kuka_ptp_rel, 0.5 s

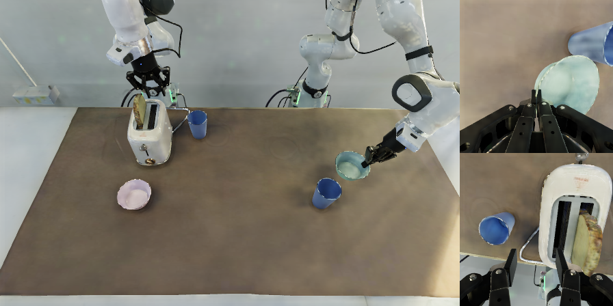R joints 4 -32 8 -134 9 102 3, 367 -283 280, -1 8 -100, 12 -99 -8, 48. L joints -6 5 16 -122 -27 122 21, 543 457 115, 6 -36 -93, 13 -92 37, 4. Camera 1047 -36 891, -58 1 -82, 0 100 1

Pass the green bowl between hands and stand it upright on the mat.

R: PTP_REL {A1 -2.04, A2 -2.38, A3 -1.65, A4 -0.91, A5 -2.89, A6 -1.35, A7 -0.64}
R: GRIP(47.6)
L: PTP_REL {A1 2.86, A2 10.76, A3 -0.67, A4 13.06, A5 -1.93, A6 -4.14, A7 3.30}
L: GRIP(0.0)
